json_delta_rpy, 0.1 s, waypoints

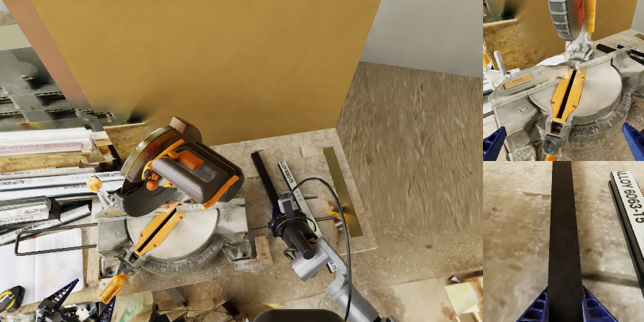R 557 -63 13, 80 28 -53, 33 -94 0, 27. L 243 416 269, 90 -37 -25, -38 -92 0, 103. Camera 67 56 1196, 50 0 -87, -1 -100 -1

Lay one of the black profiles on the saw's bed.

{"right": {"position": {"x": 0.4, "y": -0.1, "z": 40.0}, "rotation": {"roll": -0.2, "pitch": -0.1, "yaw": 0.0}, "grip": 0.16}}
